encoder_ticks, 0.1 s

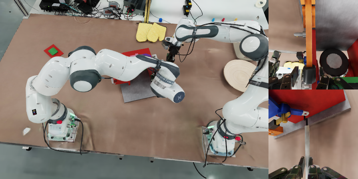R joints -12 48 45 -98 -6 113 -62, 458 -176 66, -52 21 -82, 85 16 -50, 9. L joints -68 43 -15 -87 65 101 53, 331 -84 147, 76 27 -59, -32 95 2, 44. Camera -283 28 1110, 44 3 -90, 9 -100 1
1911,2594,2564,934,1979,3328,1347,9,1271,2535,1878,1064,2783,3196,2649,44

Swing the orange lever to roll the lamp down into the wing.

1912,2599,2563,939,1978,3328,1344,0,1271,2529,1878,1056,2784,3198,2642,44
